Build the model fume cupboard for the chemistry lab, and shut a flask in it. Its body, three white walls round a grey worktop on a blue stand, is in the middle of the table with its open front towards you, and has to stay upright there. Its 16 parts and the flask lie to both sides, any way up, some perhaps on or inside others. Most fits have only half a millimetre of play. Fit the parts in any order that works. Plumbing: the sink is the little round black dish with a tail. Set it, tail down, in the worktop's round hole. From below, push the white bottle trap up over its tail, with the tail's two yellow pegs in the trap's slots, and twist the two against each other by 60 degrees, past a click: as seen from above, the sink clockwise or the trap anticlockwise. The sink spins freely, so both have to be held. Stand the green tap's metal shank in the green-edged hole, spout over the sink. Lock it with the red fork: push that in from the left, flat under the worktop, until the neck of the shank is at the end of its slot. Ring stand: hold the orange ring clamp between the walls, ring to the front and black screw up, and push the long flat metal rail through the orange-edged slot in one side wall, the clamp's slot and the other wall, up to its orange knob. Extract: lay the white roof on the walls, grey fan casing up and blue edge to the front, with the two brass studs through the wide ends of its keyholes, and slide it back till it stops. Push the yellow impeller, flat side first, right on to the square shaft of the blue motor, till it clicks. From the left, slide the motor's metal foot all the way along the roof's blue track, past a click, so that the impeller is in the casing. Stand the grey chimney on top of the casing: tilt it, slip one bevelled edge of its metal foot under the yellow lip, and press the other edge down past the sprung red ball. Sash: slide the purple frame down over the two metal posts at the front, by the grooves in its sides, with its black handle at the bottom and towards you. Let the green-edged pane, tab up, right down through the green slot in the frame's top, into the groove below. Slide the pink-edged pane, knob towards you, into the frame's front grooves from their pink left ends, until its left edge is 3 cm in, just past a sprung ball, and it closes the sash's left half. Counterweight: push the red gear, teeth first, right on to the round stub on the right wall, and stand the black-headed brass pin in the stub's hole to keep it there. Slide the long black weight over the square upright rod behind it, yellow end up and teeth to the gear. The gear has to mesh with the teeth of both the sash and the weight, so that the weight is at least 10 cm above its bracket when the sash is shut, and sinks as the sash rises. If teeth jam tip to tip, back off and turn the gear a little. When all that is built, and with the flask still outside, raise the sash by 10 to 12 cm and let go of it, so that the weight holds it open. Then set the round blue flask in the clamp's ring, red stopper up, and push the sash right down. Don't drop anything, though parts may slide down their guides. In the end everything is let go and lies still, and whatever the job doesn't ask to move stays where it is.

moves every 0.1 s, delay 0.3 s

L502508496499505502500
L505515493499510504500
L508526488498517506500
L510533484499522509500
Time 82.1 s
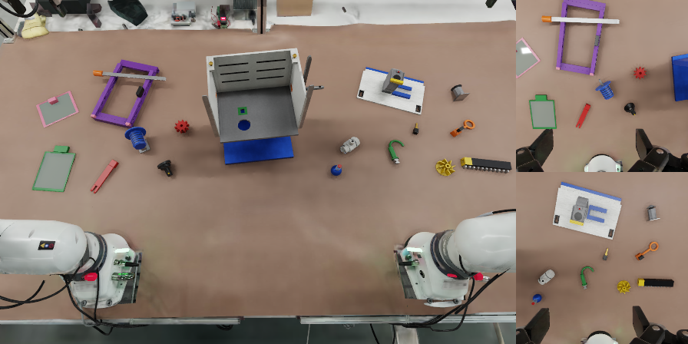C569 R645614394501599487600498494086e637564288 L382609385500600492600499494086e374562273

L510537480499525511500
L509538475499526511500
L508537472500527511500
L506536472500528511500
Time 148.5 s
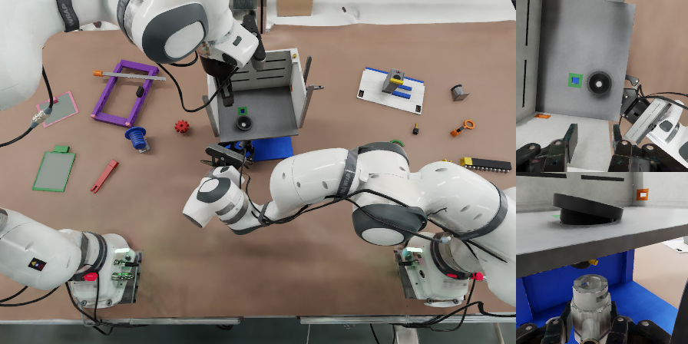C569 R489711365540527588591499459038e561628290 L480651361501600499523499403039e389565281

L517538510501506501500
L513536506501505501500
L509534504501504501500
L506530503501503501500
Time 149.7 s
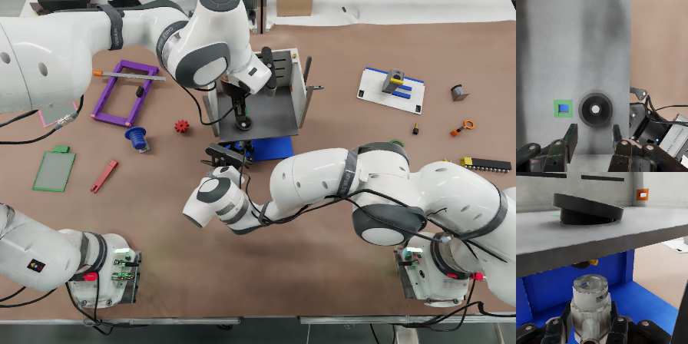C569 R489711365540527588591499459038e561628290 L486670361501600499512499401039e394568290

L506513505
L506511506
L506510506
L506510506
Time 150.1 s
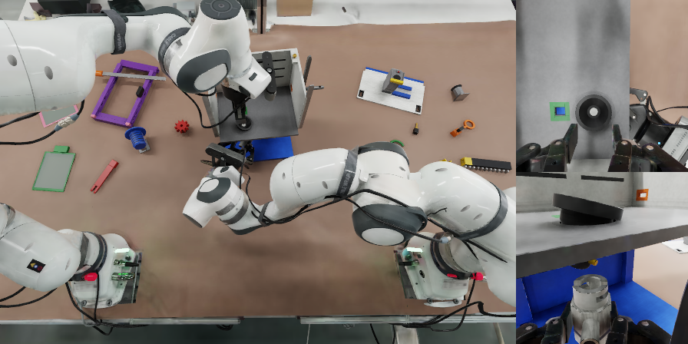C569 R489711365540527588591499459038e561628290 L486672360501600499511499401039e394568291

L506509505
L506507504
L505502503
L504498503
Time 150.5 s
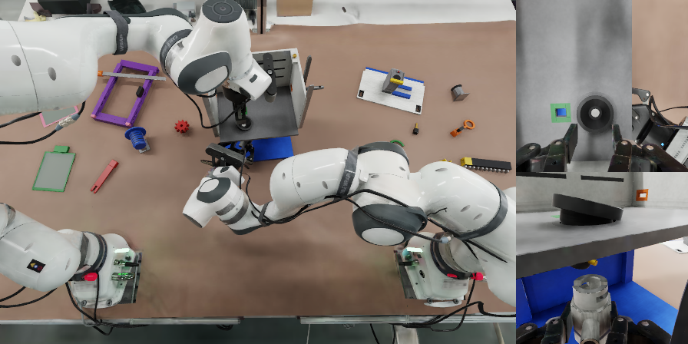C569 R489711365540527588591499459038e561628290 L486674361500600500510500400039e394569291

L502496502
L500496501
L498498500
L498499499
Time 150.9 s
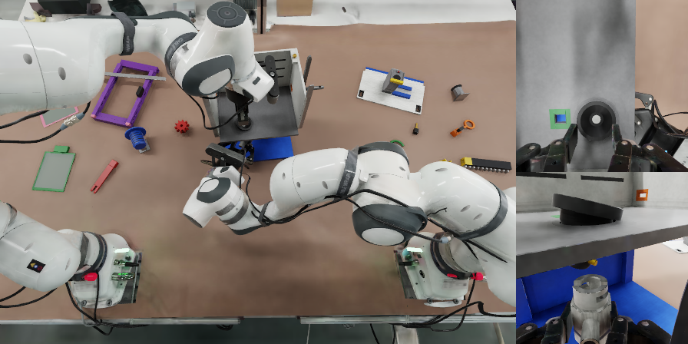C569 R489711365540527588591499459038e561628290 L488675362500600500511500401039e395570293

L497500498
L497500498
L498500499
hold
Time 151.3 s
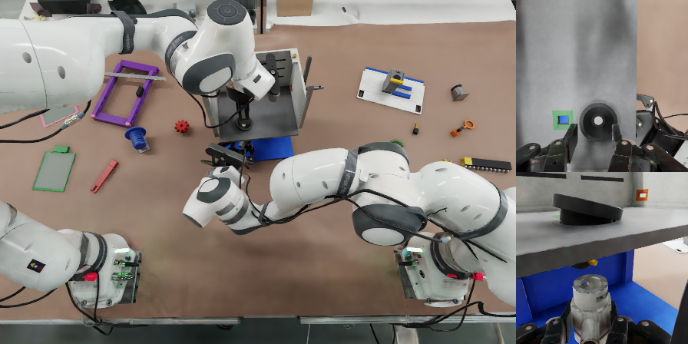C569 R489711365540527588591499459038e561628290 L488675362500600500511500401039e395570293

hold
hold
L499507500
L499515500
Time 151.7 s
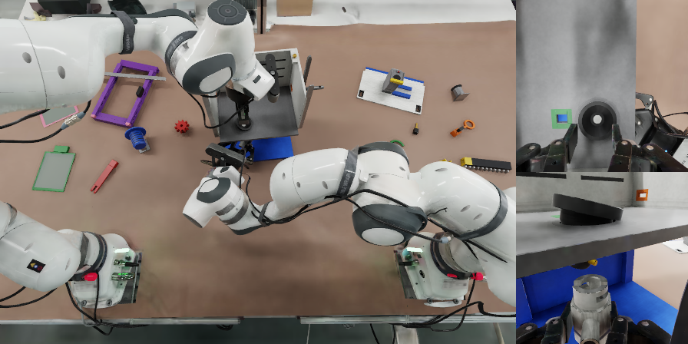C569 R489711364540527588591499459038e561628290 L488675362500600500511500401039e396570293

L500516499
L500518499
L501518499
L502517499
L502516499
L502514499
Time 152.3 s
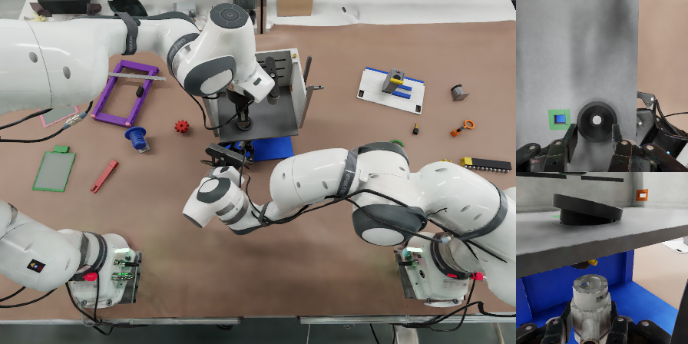C569 R489711364540527588591499459038e561628290 L487678362498600499511499401039e396570294

L502513499
L501505499501501498528
L500497499501501498528
L500495499501501498526
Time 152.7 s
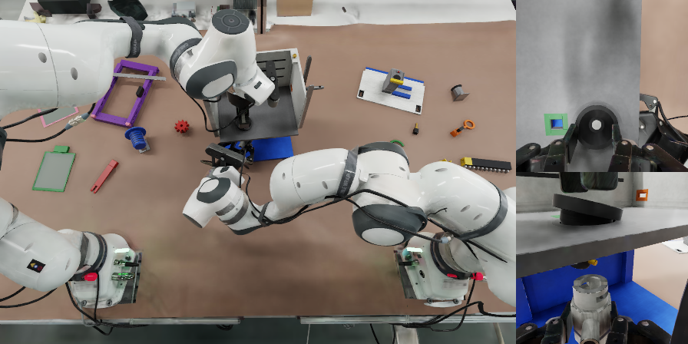C569 R489711364540527588591499459038e561628290 L487681362498600499511499401039e397571296

L500495499501501498513
L500496499
L499496499
L499496499
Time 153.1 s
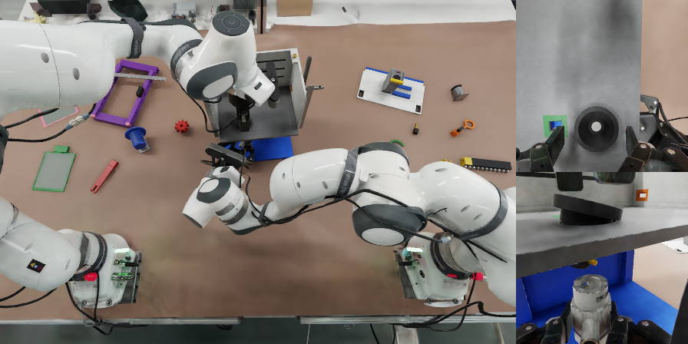C569 R489711364540527588591499459038e561628290 L488681362499600499511499401067e397571296

L498496499
L498497498
L497499498
L497501497
L497502497
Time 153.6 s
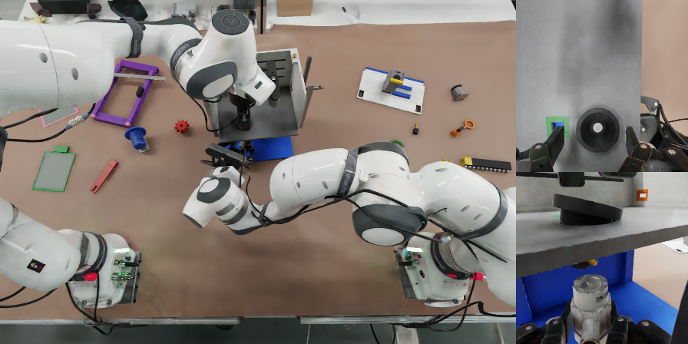C569 R489711364540527588591499459038e561628290 L488680363499600500511500401067e397571296

L498502498
L498501499
hold
hold
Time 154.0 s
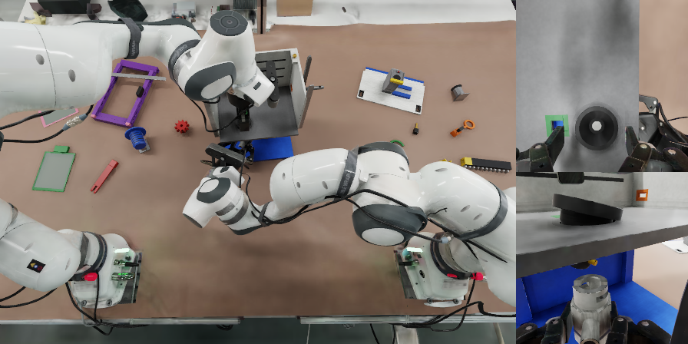C569 R489711364540527588591499459038e561628290 L488680362500600500510500400067e396570295

hold
hold
hold
L502501500501499504500
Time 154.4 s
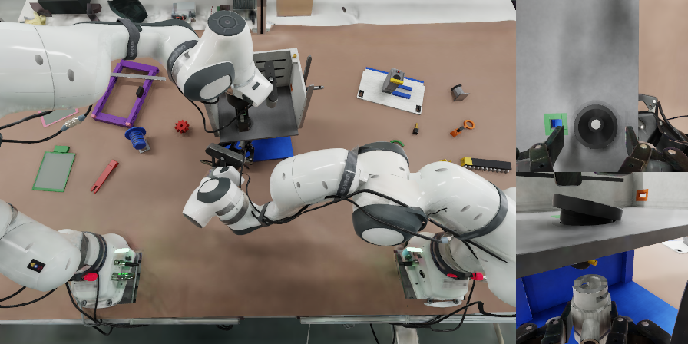C569 R489711364540527588591499459038e561628290 L487680362500600500510500400067e396570295

L502501500501499508500
L503503500502499514500
L506503502503498519500
L511505505504498519500
L514508509503498517500
L513514512503498512500
L509517514502497509500
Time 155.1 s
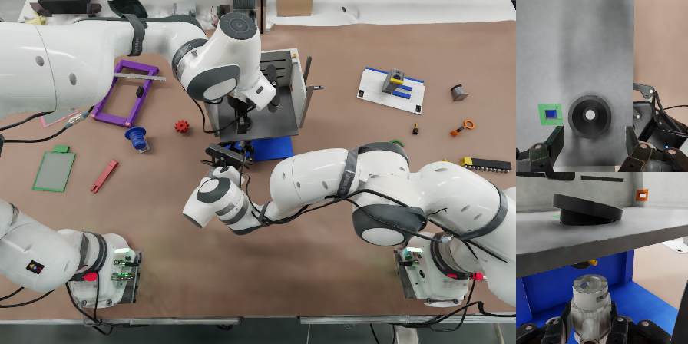C569 R489711364540527588591499459038e561628290 L485679359489599501509502400067e398571295

L506518514502497506500
L504514513502498505500
L505510512503498504500
L506506511503498504500
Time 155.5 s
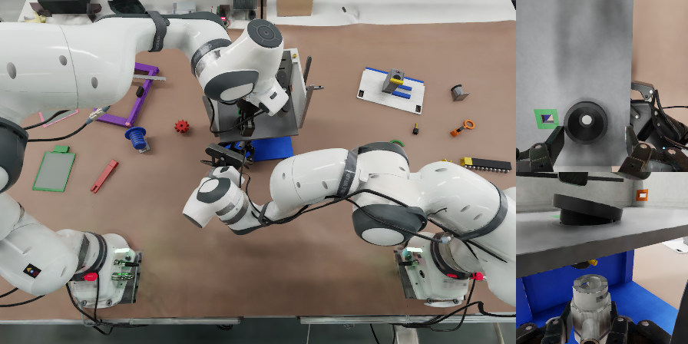C569 R489711364540527588591499459038e561628290 L487682359479598501509503401067e402574298

L507505510503498504500
L507505510503498504500
L506505509503499504500
L507505508502499503500
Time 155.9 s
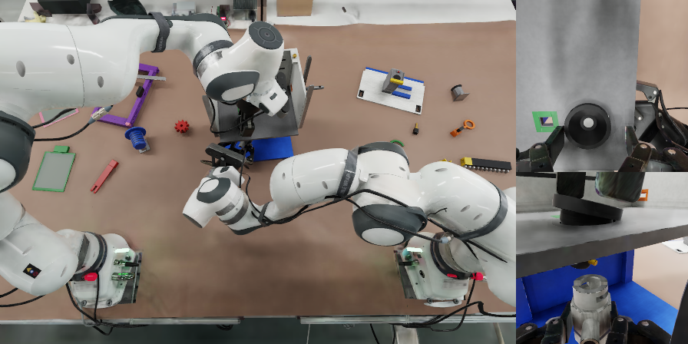C569 R489711364540527588591499459038e561628290 L486683360479598501510503401067e403575299

L507504506
L505502505
L502499504
L499497502
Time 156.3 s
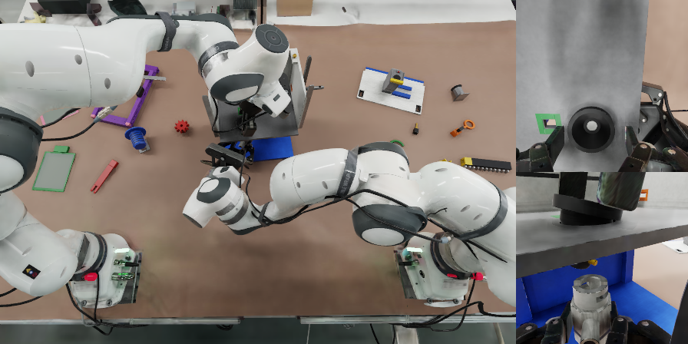C569 R489711364540527588591499459038e561628290 L487684361476597503511506401067e405577301

L498496500
L497497498
L497498498
L497498497
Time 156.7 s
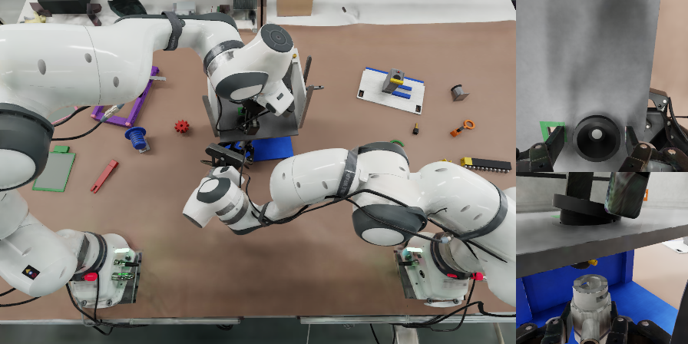C569 R489711364540527588591499459038e561628290 L489685363475597503511506401067e406578302

L497498498
L497498498
L497498498
L497498498
L497498497
L497499497
L497500497
L498500498
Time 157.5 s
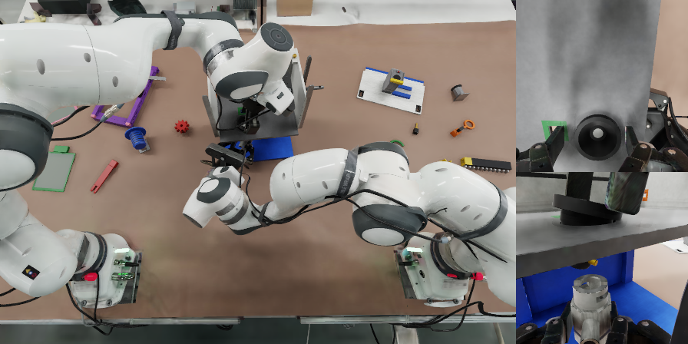C569 R489711365540527588591499459038e561628290 L489684363476597503511506401067e406578302

hold
L500500500500501499500
hold
hold
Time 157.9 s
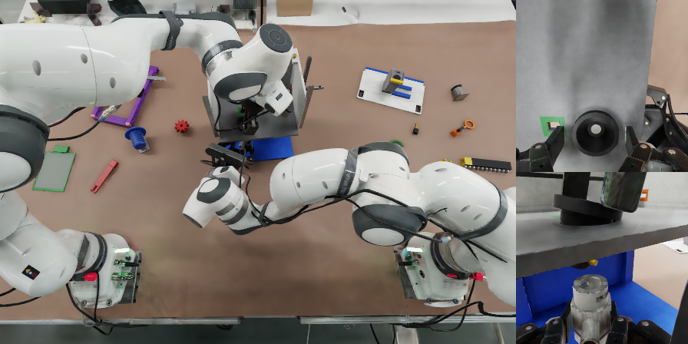C569 R489711365540527588591499459038e561628290 L488684362475597503511506401067e406577301

L502501501
L502501501
hold
hold
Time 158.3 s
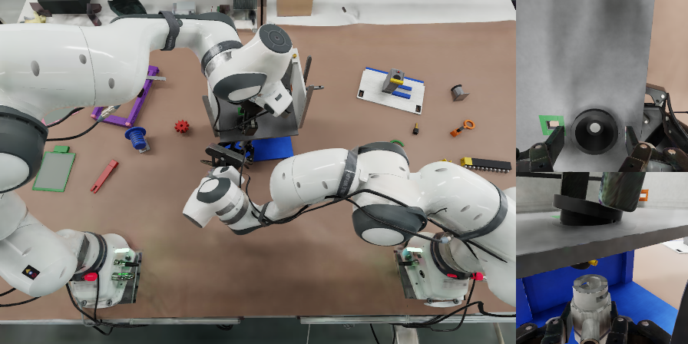C569 R489711365540527588591499459038e561628290 L487684362475597504510506401067e406577301

hold
L500500500500500499460
L500500500500500499460
L500500499500500500460
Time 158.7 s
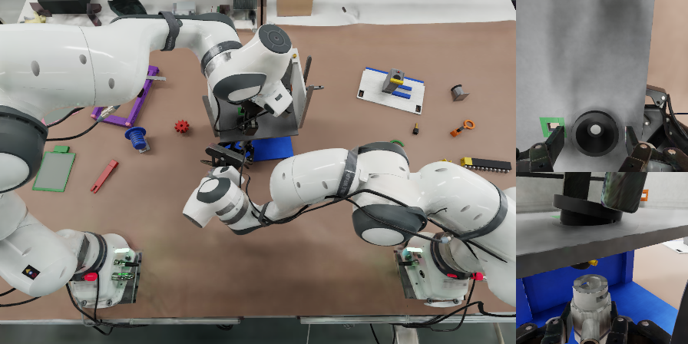C569 R489711365540527588591499459038e561628290 L488684362476597504510506401067e405577301

L499500499499500500460
L499500499499500500460
L499500499499500500460
hold
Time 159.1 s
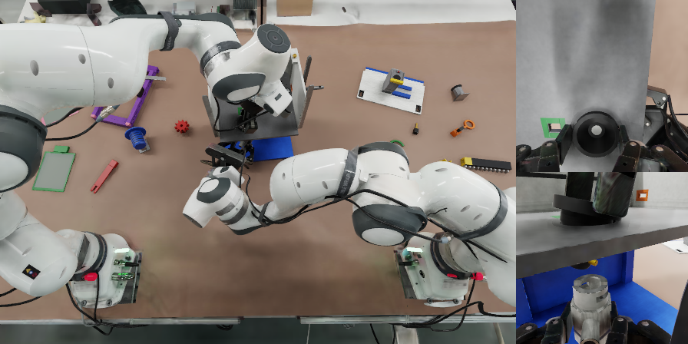C569 R489711365540527588591499459038e561628290 L488684362476597504510506401052e405577301

hold
hold
hold
hold
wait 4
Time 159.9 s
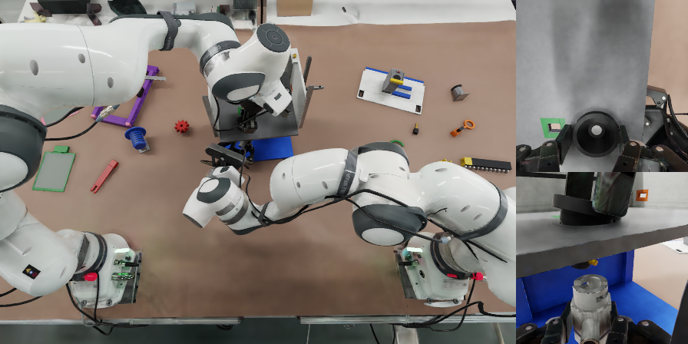C569 R489711365540527588591499459038e561628290 L488684362477597504510506401052e405577301

L499499499500500496490
L499498499499500492490
L498498499499499488490
L498498499499499485490
L498498499500499485490
L498499499501500486490
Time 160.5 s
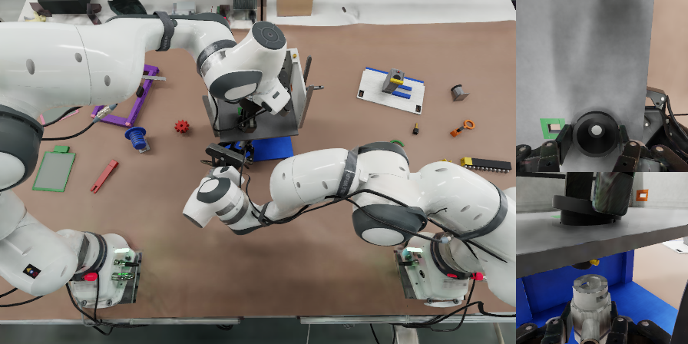C569 R489711365540527588591499459038e561628290 L488684362482598501511503401052e403576300

L498501499501500490490
L498503499501500493490
L498506499501500497490
L499508499
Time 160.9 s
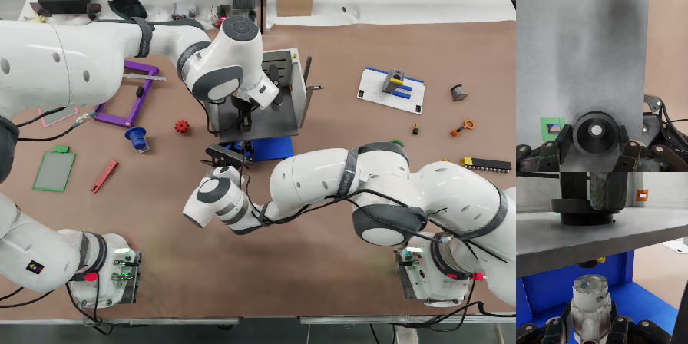C569 R489711365540527588591499459038e561628290 L488684362497600500512500401052e398572297

L498508499
L498508499
L498506499
L498505500
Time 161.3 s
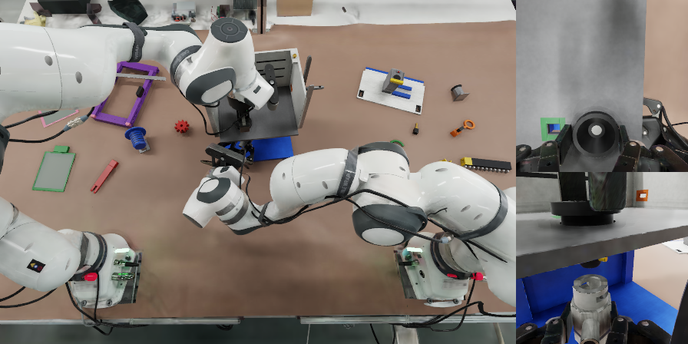C569 R489711365540527588591499459038e561628290 L488684362500600501512501401052e397571296

L498505499
L498505499
L498505500
L498505500
L498504500
L498504500
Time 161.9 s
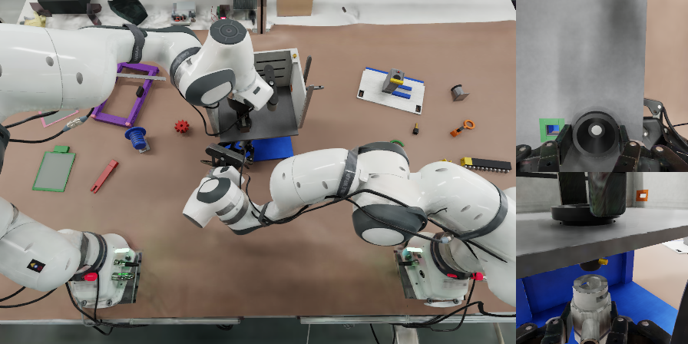C569 R489711365540527588591499459038e561628290 L488685362501600501512501401052e397571296

L498504500
L498504500
L498504500
L498504500
L498504500
L498504500
L498504500
R501497501502500500490 L498504500499496501490
R501494502 L498504500499492501490
R501494502503500499490 L498504500499492501490
R501496501 L498504500499486501490
R501497500 L498505500498481502490
R501498500 L498504500498475502490
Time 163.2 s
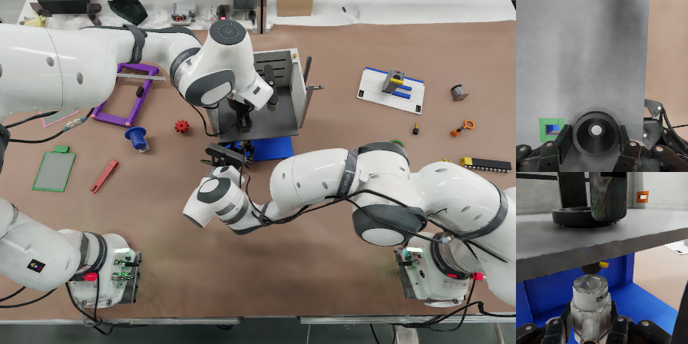C569 R489710365540526588591499459038e561628290 L488685362501600501516501401052e397571296

R502499499 L498504500499471502490
R502499500 L498503499499472502490
L497502499499473503490
L497502499499478503490
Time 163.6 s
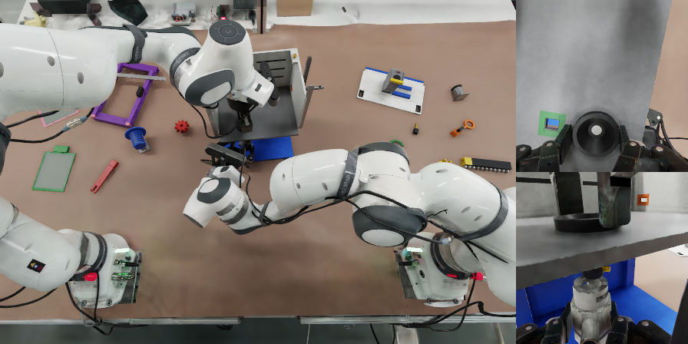C569 R489710365540525588591499459038e561627289 L488685362502600500535499407052e397571296

L497502499499482503490
L497502499500488503490
L497502499500493503490
L497502499500496503490
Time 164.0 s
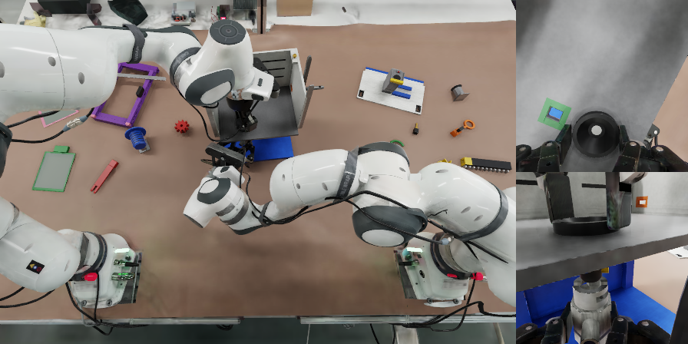C569 R489709365540524588591499459038e561627289 L488685362502600499556498417052e397571296

L497502499500497503490
L497502499500497503490
L497502499500497503490
L497502499500498503490
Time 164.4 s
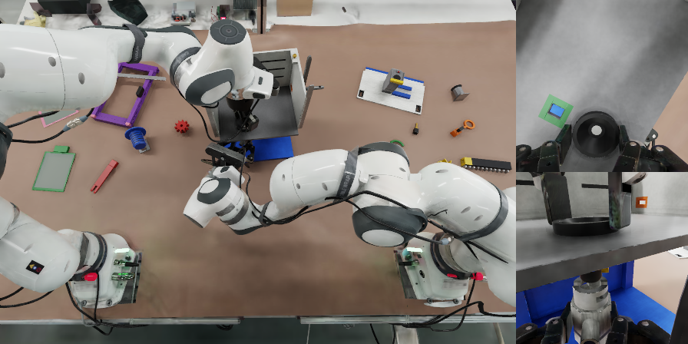C569 R490709365540524588591499459038e560627289 L488685362502600499559498419052e397571296

L497502499500498503490
L497502499500498503490
L497502499500498503490
L497502499500498503490
L497502499500498503490
L497502499500498503490
R500499500500501500490 L497502499500498503490
R501497499 L497502499500498503490
R501497499 L497502499500498503490
R500498499 L497502499500498503490
L497502499500498503490
L497502499500498503490
L497502499500498503490
L497502499500498503490
R499497500 L497502499500498503490
R499496500 L497502499500498503490
R499495500 L497502499500498503490
R499494500 L497502499500498503490
R499494499 L497502499500498503490
R499493499 L497502499500498503490
R500492499 L497502499500498503490
R500490499 L497502499500498503490
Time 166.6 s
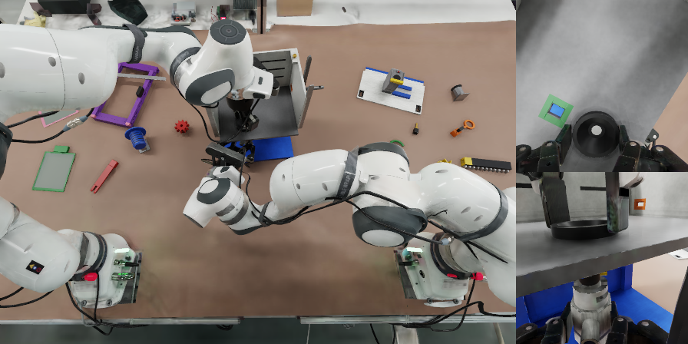C569 R490709365541523588591499458038e560627289 L488685362502600499559498419052e397571296

R500487500 L497502499500498503490
R500485499 L497502499500498503490
R501487500 L497502499500498503490
R501488500 L497502499500498503490
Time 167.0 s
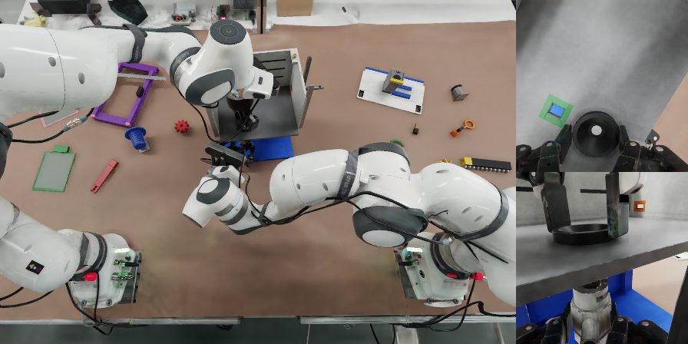C569 R489707365541523588591500458038e561627289 L488685362502600499559498419052e397571296

R501490500 L497502499500498503490
R501492500 L497502499500498503490
R501494500 L497502499500498503490
R501495500 L497502499500498503490
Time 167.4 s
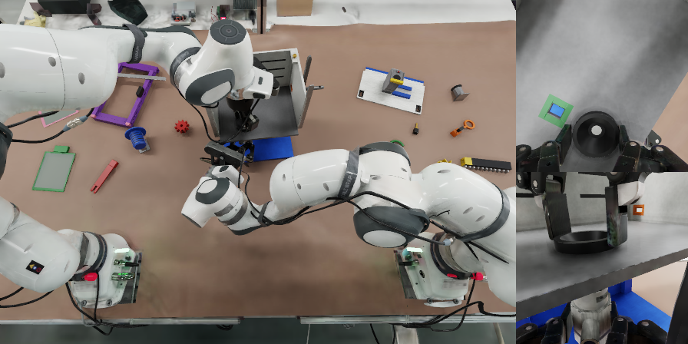C569 R489706365541523588591500458038e561626289 L488685362502600499559498419052e397571296

R501497500 L497502499500498503490
L497502499500498503490
L497502499500498503490
L497502499500498503490
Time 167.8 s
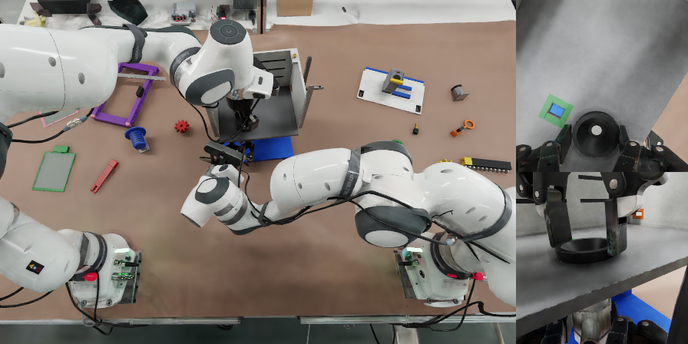C569 R490704365541523588591500458038e561625289 L488685362502600499559498419052e397571296

L497502499500498503490
L497502499500498503490
L497502499500498503490
L497502499500498503490
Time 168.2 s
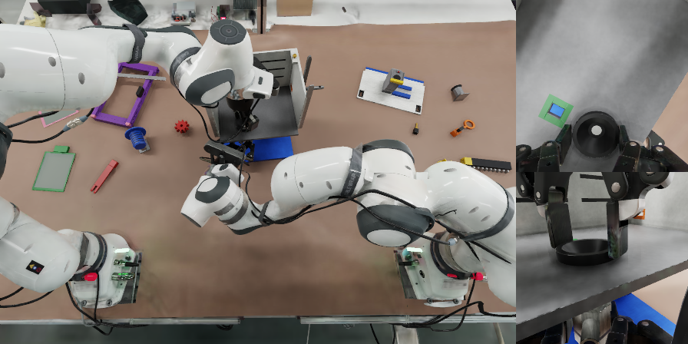C569 R490704365540524588591499459038e561624289 L488685362502600499559498419052e397571296

L497502499500503503490
L497502499500508503490
L497502499500517503490
L497502500500523503490
L497502500500529503490
L497503500500532502490
L497503500500533502490
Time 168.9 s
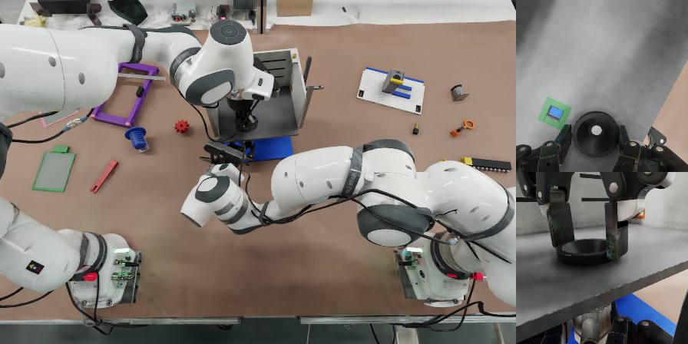C569 R490704365540524588591499459038e561624289 L488685362502600499551499414052e397571296

L497503500499533502490
L497503500499534502490
L497503500499534502490
L498503500499534501490
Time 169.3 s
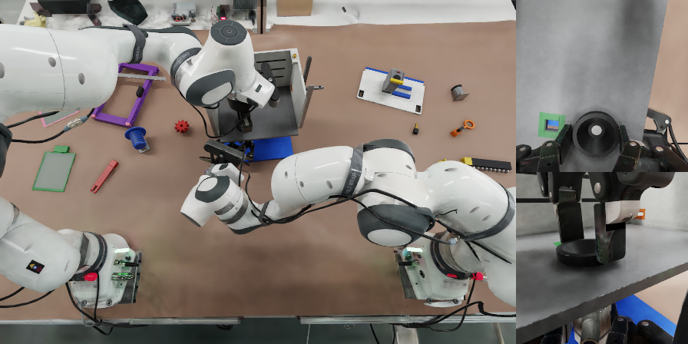C569 R489704365540524588591499458038e561624289 L488685362500600500518500402052e397571296

L498503500499533501490
L498503500498531501490
L498503500498529501490
L498503500498523501490
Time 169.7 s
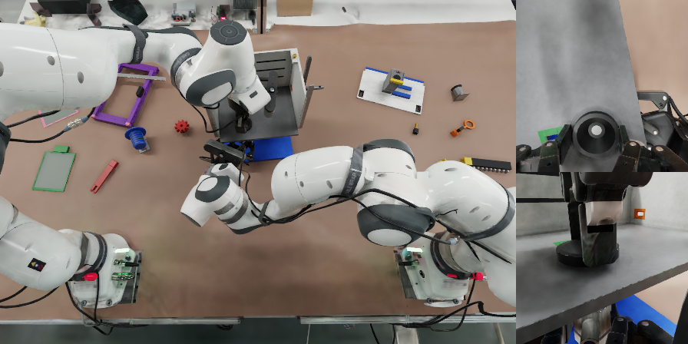C569 R489704365540524588591499459038e561624289 L488685362500600501482501402052e397572297

L498503500498518501490
L498503500498511501490
L498503500498506501490
L498503500498505501490
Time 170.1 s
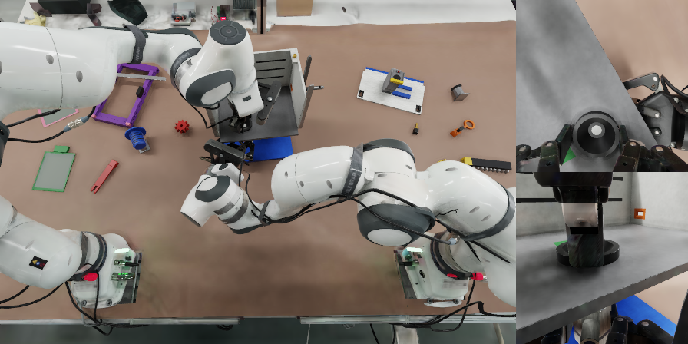C569 R489704365540524588591499459038e561624289 L488685362500600502457502410052e396572297

L498503499497504501490
L498503499497504501490
L498503499497504501490
L498503499498503501490
